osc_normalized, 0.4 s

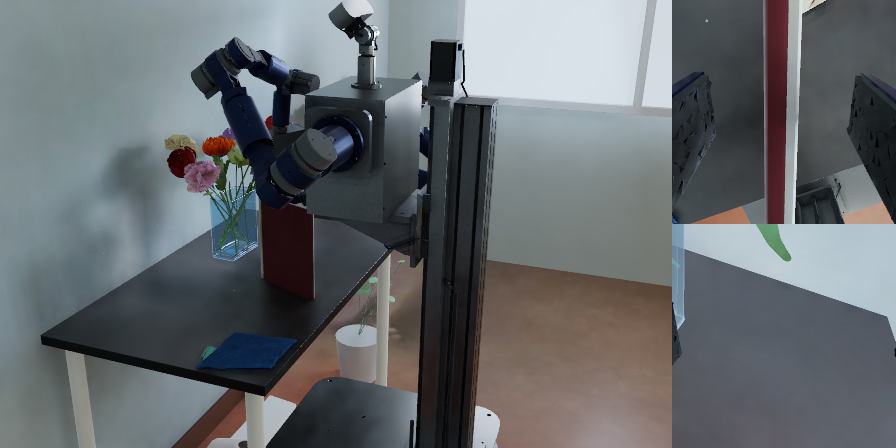R 451 -404 147, 93 -1 -36, 10 -95 29, 86. L 329 -78 258, 13 -5 -99, -38 -93 0, 53. Base. Camera -493 1564 844, 35 -87 -34, -93 -37 0

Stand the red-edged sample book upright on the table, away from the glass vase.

[0.000, 0.000, 0.000, 0.000, 0.000, 0.000, -1.00, 0.011, 0.001, -0.078, 0.000, 0.000, 0.000, -0.23, 0.000, 0.000, 0.000]
